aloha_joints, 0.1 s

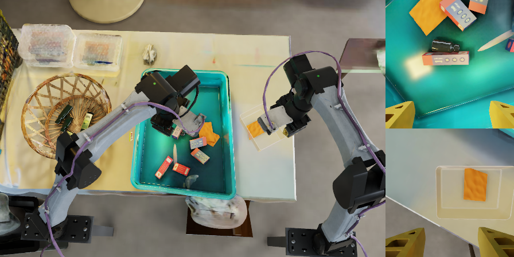R joints 19 112 101 -83 -12 -104, 325 -252 154, -13 18 -97, 85 53 -1, 43. L joints -46 132 131 -82 2 71, 328 61 144, 6 -10 -99, -89 44 -10, 62. Camera -7 -13 1116, 30 2 -95, 6 -100 0
[-0.798, 2.308, 2.283, -1.430, 0.031, 1.239, 0.67, 0.331, 1.954, 1.767, -1.448, -0.215, -1.808, 0.46]

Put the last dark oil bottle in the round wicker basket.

[-0.836, 2.423, 2.360, -1.420, 0.000, 1.187, 0.66, 0.331, 1.954, 1.767, -1.448, -0.215, -1.808, 0.46]
